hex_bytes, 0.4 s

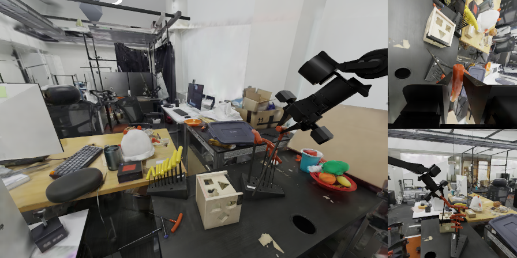R 295 169 455, -41 79 45, -40 -60 69, 15. Camera 539, 0 35 94, 100 -1 0

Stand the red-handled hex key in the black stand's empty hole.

8967018BC7E58C5318FFF
